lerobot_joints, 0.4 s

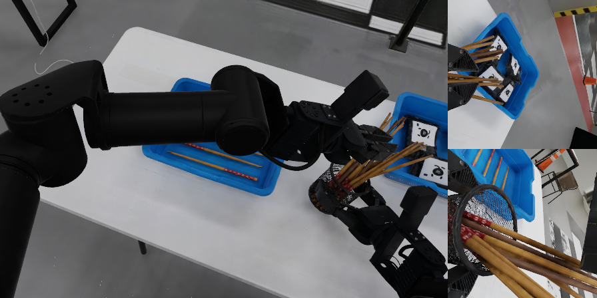R joints -3 -17 11 -106 -29 42 20, 515 -55 94, 64 66 -41, 55 -75 -36, 86. L joints -73 30 -83 -94 84 27 13, 561 -107 221, 49 -70 -51, -77 -63 12, 16. Camera 136 43 835, 42 18 -89, 40 -92 0
{"right_j1.pos": -3.2, "right_j2.pos": -16.9, "right_j3.pos": 10.7, "right_j4.pos": -105.9, "right_j5.pos": -29.2, "right_j6.pos": 41.6, "right_j7.pos": 19.8, "right_grip.pos": 81, "left_j1.pos": -72.8, "left_j2.pos": 30.0, "left_j3.pos": -83.3, "left_j4.pos": -93.9, "left_j5.pos": 83.9, "left_j6.pos": 27.1, "left_j7.pos": 12.5, "left_grip.pos": 15}

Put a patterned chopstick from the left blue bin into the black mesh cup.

{"right_j1.pos": -3.2, "right_j2.pos": -16.9, "right_j3.pos": 10.7, "right_j4.pos": -105.9, "right_j5.pos": -29.2, "right_j6.pos": 41.6, "right_j7.pos": 19.8, "right_grip.pos": 42, "left_j1.pos": -72.5, "left_j2.pos": 33.8, "left_j3.pos": -81.8, "left_j4.pos": -99.3, "left_j5.pos": 88.2, "left_j6.pos": 28.1, "left_j7.pos": 17.2, "left_grip.pos": 16}
